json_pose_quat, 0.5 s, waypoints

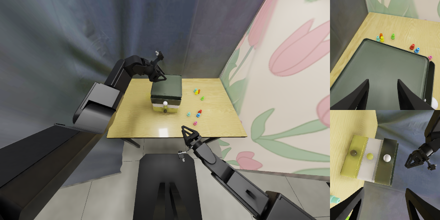R 368 -76 191, 83 55 -12, 3 17 99, 59. L 663 31 293, 23 -76 -60, -96 -28 -1, 40. Base. Camera 216 26 672, 49 -1 -87, 0 -100 0
{"right": {"position": [0.368, -0.076, 0.191], "rotation": [0.350, 0.310, 0.680, 0.565], "gripper": 0.059}, "left": {"position": [0.663, 0.031, 0.293], "rotation": [0.265, 0.716, -0.537, 0.359], "gripper": 0.040}, "base": [0.000, 0.000, 0.000]}

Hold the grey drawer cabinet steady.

{"right": {"position": [0.369, -0.076, 0.192], "rotation": [0.352, 0.313, 0.677, 0.566], "gripper": 0.060}, "left": {"position": [0.663, 0.032, 0.292], "rotation": [0.262, 0.719, -0.534, 0.359]}, "base": [0.024, 0.007, 0.000]}
